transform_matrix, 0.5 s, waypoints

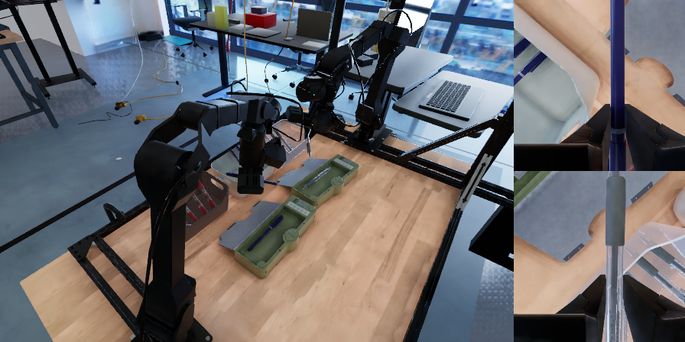R 110 -198 129, 20 10 -97, 71 67 21, 10. L 122 88 132, 19 -13 -97, -62 75 -23, 8. Camera -258 517 629, 49 -59 -64, -77 -63 0
right matrix: -0.674 0.711 0.201 0.110 0.736 0.669 0.100 -0.198 -0.063 0.215 -0.975 0.129; gripper: 0.010
left matrix: -0.760 -0.620 0.194 0.122 -0.647 0.751 -0.133 0.088 -0.063 -0.226 -0.972 0.132; gripper: 0.008

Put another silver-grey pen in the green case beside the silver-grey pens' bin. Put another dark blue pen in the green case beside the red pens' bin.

right matrix: -0.158 0.984 0.076 0.022 0.970 0.141 0.199 -0.153 0.185 0.105 -0.977 0.097; gripper: 0.000
left matrix: -0.329 -0.942 0.067 0.025 -0.927 0.308 -0.215 0.134 0.182 -0.133 -0.974 0.098; gripper: 0.000
